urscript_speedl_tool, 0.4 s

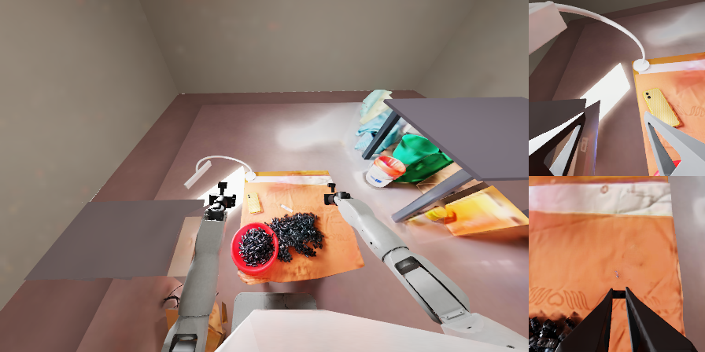R 412 870 510, -3 87 50, 100 3 0, 18. L -228 714 447, -9 58 81, 99 15 0, 89. Base. Camera 938, 0 77 64, 100 0 0

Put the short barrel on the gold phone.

speedl(in_tool([-0.029, -0.144, 0.013, 0.09, -0.02, -0.14]), a=5) # right
rq_move(255) # right
speedl(in_tool([0.000, 0.000, 0.000, 0.00, 0.00, 0.00]), a=5) # left
rq_move(2) # left
set_base([0.000, 0.000, 0.000])
